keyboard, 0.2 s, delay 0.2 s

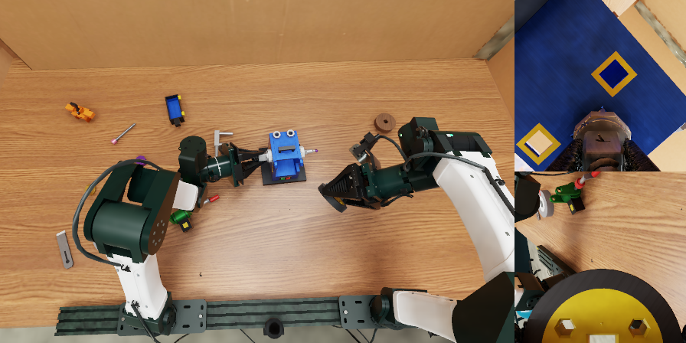R 168 582 177, -80 60 -6, 60 80 2, 71. L 12 696 313, 92 18 34, -12 -69 71, 18. Camera 785, 1 93 37, 100 -1 0

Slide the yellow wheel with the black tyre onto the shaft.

R> d10 f3 w13 k5 e6 j2 x40 L> x11
